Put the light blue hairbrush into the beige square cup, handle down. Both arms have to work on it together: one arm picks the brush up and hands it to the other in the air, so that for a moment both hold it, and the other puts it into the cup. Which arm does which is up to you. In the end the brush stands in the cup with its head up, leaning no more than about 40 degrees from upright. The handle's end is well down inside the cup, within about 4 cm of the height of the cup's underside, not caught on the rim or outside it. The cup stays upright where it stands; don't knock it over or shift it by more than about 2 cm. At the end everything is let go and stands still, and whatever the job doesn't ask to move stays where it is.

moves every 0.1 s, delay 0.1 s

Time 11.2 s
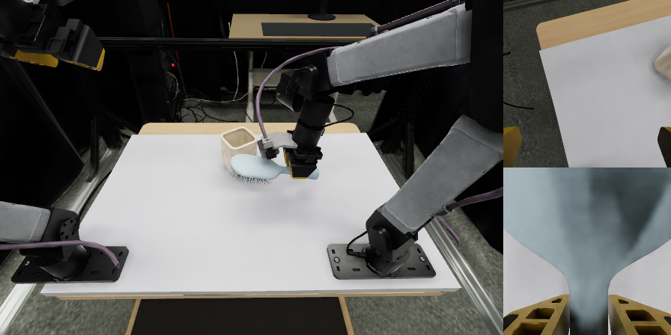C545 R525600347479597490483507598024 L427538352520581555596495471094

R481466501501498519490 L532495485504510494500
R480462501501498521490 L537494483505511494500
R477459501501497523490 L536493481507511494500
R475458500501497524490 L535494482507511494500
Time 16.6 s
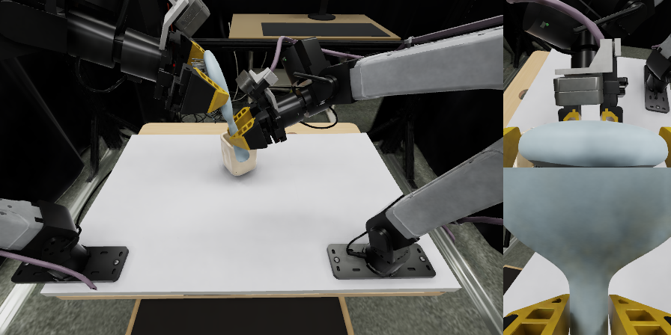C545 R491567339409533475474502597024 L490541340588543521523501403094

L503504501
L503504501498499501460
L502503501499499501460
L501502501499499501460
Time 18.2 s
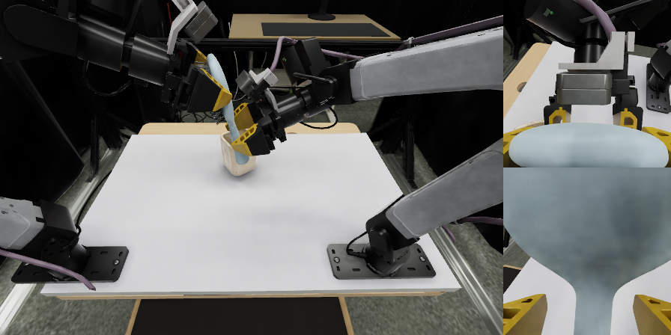C545 R491567339409533475474501597058 L491544341586545523527497404070

L499495496503502499490
R514495504 L499495496503502499490
R527491508 L499495496503502499490
R522485510503499502500 L498496497502502499490
R522476513509497507500 L501495507501502502490
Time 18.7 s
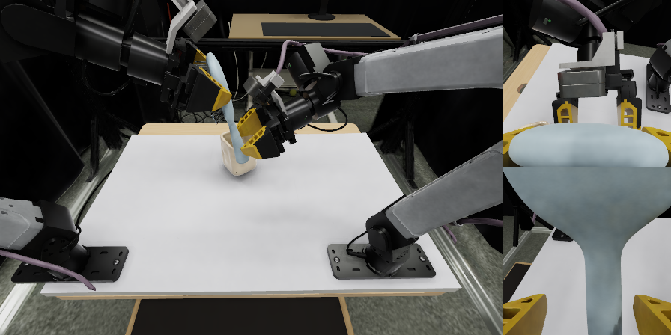C545 R497569339411537474476510597058 L490543341587544523526499403070

R528476512508497507500 L504493517500502504490
R528478514508497507500 L507491521499501504490
R524480516511496508500 L510488532500501505490
R523482516511496508500 L511488537499502507490
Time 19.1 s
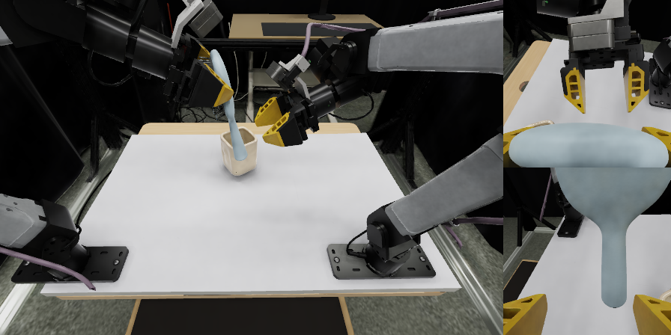C545 R508563341411536473476513596058 L492542347583552520524498403070

R522484517512497508500 L512488541499502507490
R512488515513497508500 L512493542500502507490
R504492512513498507500 L511495540500503506490
R500494509508499506500 L510497537500503505490
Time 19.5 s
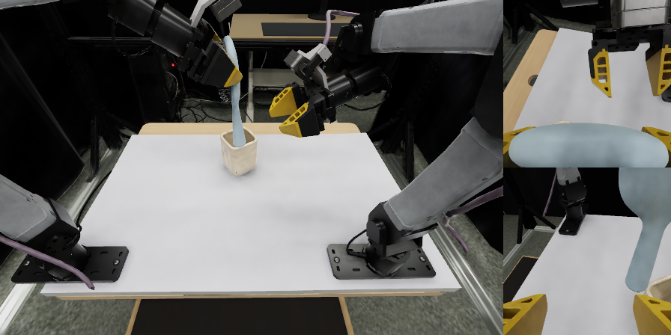C545 R513561343411535473473504596058 L495542360578561518524498403070

R500494507503500504500 L508498529500502504490
R500494507501501504500 L507499524500502503490
R500495507501501503500 L505499521500502502490
R500496506 L504500521500501502490
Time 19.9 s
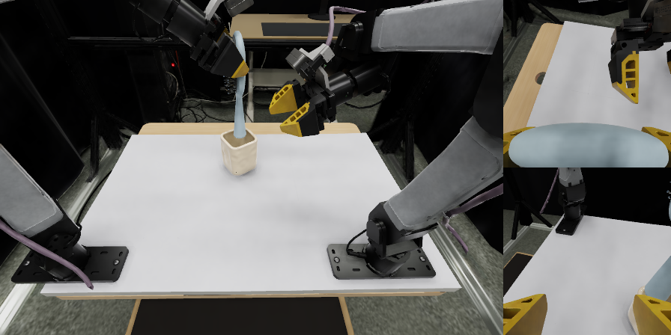C545 R513560345410534474472501596058 L497542366575564516522499402070

R500498504 L504502518499501502490
L504501516
L503501515499500501490
L502501515498500501490
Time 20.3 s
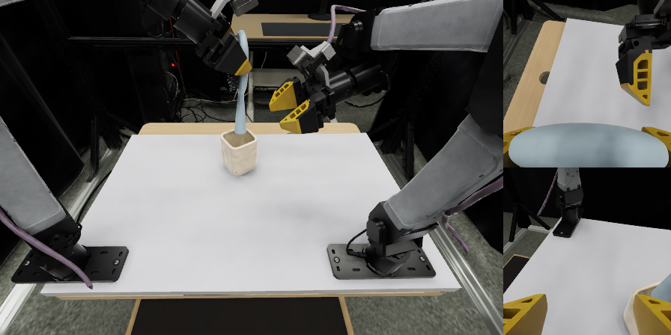C545 R513559345409533474473500596058 L498543369574566515521500402070

L502502515498500502490
L502502515
L502501512
L501500509
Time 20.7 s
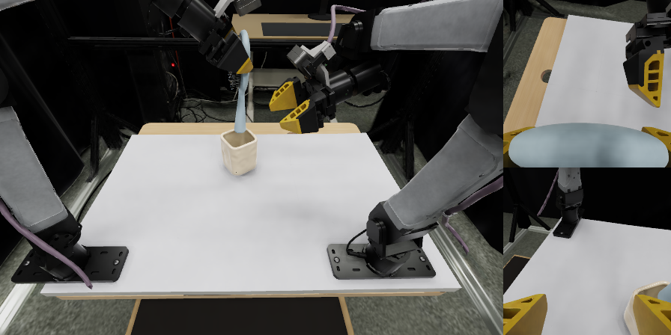C545 R513559345409533474473501596058 L499544372572568515520499402070

L500500507
L500500507
L500500507
L500500507
L500501505
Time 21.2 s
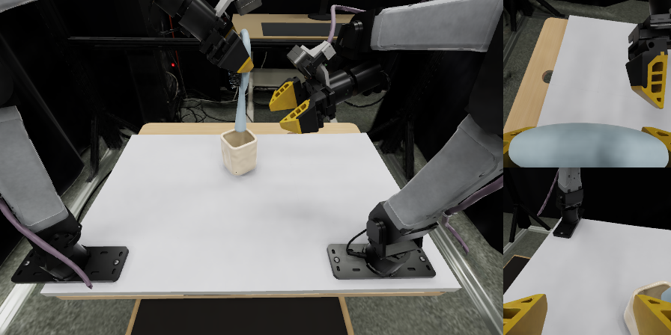C545 R513559345409533474473501596058 L499544373572568515521499402070

L500501503
hold
hold
hold
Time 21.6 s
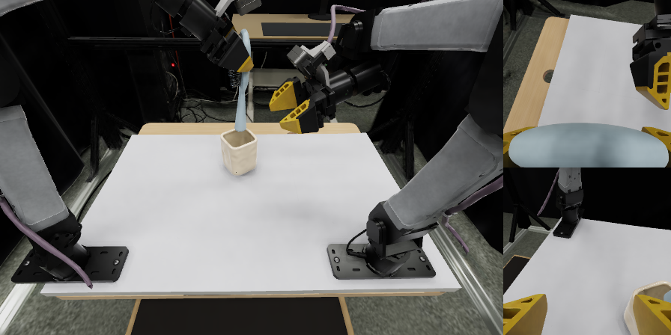C545 R513559345409533474473501596058 L499544373572567514521498402070

hold
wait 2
L499510498
L497520496
L495535494500500500490
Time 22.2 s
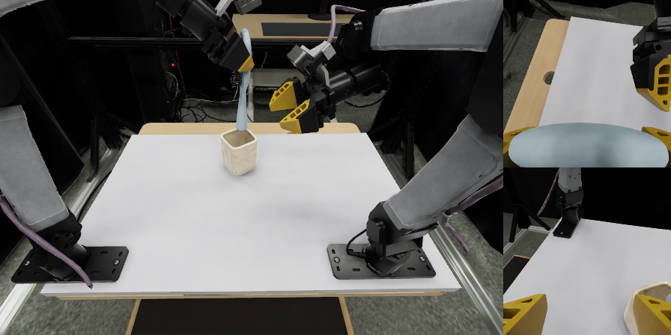C545 R513559345409533474473501596058 L500547374573567514521499402070

L493539491
L492522490
L492520490
L494523492503500498490
